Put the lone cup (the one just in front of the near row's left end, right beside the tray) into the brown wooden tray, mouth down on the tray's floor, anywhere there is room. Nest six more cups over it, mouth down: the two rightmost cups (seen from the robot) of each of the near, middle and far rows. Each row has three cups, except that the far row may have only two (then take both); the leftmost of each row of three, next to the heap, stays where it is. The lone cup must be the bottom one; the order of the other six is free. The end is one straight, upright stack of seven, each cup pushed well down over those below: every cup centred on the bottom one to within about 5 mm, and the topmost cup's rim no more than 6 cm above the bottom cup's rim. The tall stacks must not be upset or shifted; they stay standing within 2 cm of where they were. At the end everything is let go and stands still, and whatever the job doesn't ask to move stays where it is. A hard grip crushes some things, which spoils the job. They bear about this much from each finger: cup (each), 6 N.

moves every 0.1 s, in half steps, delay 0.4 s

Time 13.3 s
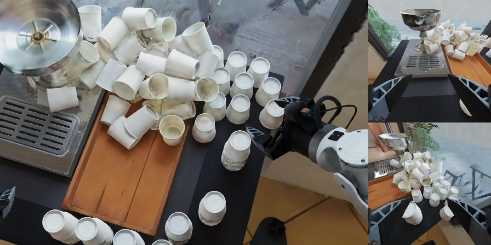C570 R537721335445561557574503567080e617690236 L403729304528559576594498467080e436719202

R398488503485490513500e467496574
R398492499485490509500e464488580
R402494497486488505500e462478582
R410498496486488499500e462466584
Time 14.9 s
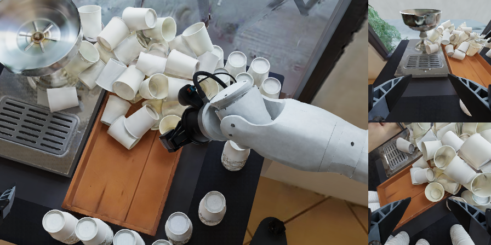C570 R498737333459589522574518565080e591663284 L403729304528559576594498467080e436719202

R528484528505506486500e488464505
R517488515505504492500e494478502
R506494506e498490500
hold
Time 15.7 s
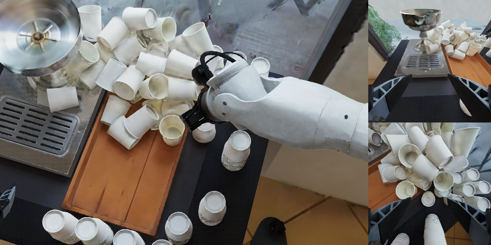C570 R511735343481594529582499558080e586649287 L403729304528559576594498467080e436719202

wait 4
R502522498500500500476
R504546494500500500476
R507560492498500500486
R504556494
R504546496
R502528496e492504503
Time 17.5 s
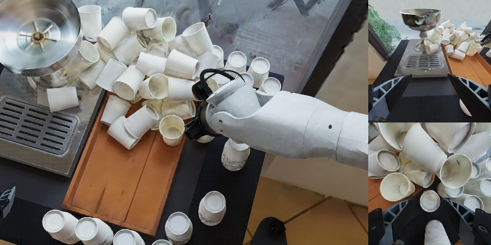C570 R511751342480594528581500558056e584655288 L403729304528559576594498467080e436719202

R502514500
R502514500
R502510500
R502504502500500500486
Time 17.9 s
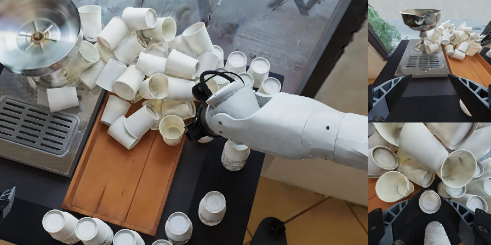C570 R511753342480594528581500558056e583656289 L403729304528559576594498467080e436719202

R502502502500500500486
R504502502500500498492
R504502502
R504502502
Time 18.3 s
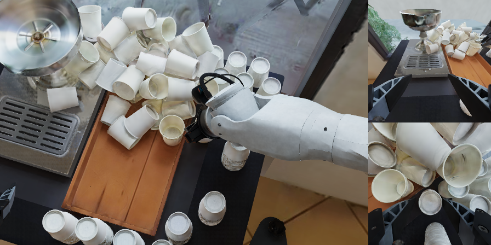C570 R511755342479594528581500559050e583657289 L403729304528559576594498467080e436719202

hold
hold
hold
hold
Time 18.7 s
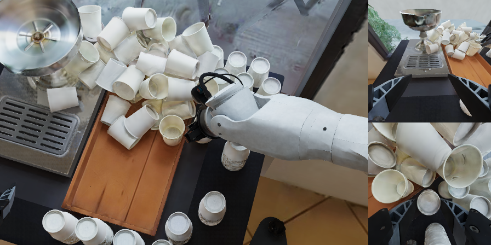C570 R511755342480594528581500559044e583655289 L403729304528559576594498467080e436719202

hold
R500464500
R500428500
R496394506
R497386508
R481392489
R466400470
R452416446
R444426440e482442497
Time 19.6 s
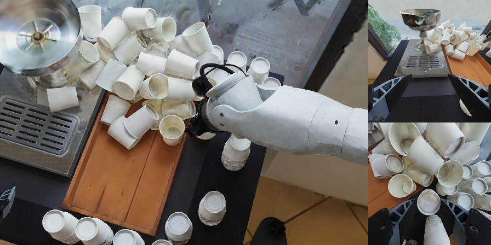C570 R512739341481595527581500559044e585649288 L403729304528559576594498467080e436719202

R438432434e474442498
R440430436
R461456461
R483480487
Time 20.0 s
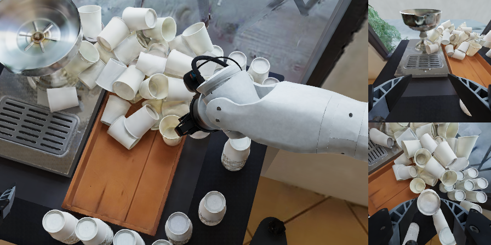C570 R504723332481594527582500557044e585640286 L403729304528559576594498467080e436719202

R496496498
R496496498
R498498498
R498498498
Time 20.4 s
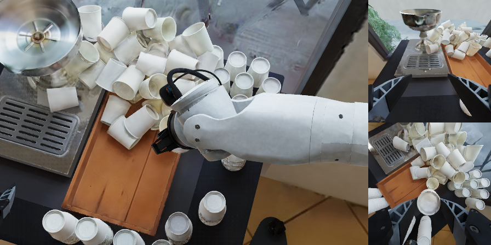C570 R497715324481594528581499558044e581633286 L403729304528559576594498467080e436719202

R498498498
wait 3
R486516501500498500500e487510507
R448562502500490500500e452540527
R405618489498478498500e409576542
R375652459496470498500e383602542
R372648437494470500500e386604526
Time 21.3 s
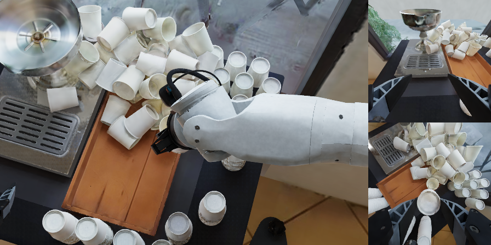C570 R496716324480594528581499559044e578635288 L403729304528559576594498467080e436719202

R406604439494478502500e417576510
R456550465496490500500e462536503
R489514489
hold
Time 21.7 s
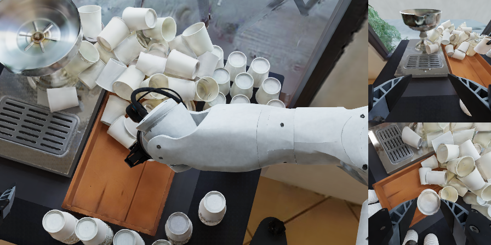C570 R475739321475594525570499572044e565647293 L403729304528559576594498467080e436719202

hold
hold
R500520500
R500540500
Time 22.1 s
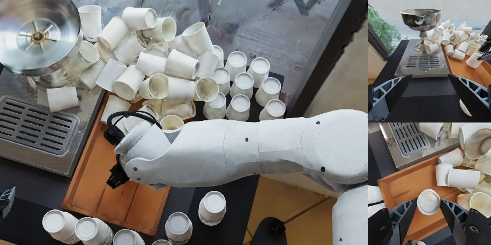C570 R470745316474594523567500575044e557654294 L403729304528559576594498467080e436719202

R502544496
R500536496
R500518498500500500511
R500508498500500500511
R500502498500500500508
